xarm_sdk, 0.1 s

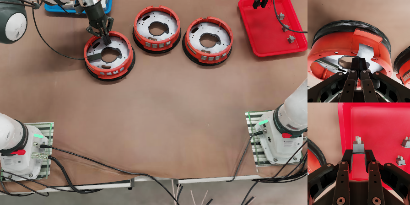R 549 -528 114, -13 2 -99, 10 -99 -3, 24. L 434 181 62, -44 -20 -87, 50 -87 -5, 0. Camera -249 8 1085, 34 -2 -94, -7 -100 0
right.set_servo_cartesian([549.0, -527.9, 113.6, -178.2, 7.4, 6.2])
right.set_gripper_position(245)
left.set_servo_cartesian([433.8, 181.2, 62.4, -176.8, 29.0, 31.4])
left.set_gripper_position(4)

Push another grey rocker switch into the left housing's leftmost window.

right.set_servo_cartesian([522.9, -494.7, 115.6, -179.9, 6.5, 4.0])
right.set_gripper_position(0)
left.set_servo_cartesian([436.0, 172.9, 54.3, -179.6, 29.4, 30.1])
left.set_gripper_position(1)
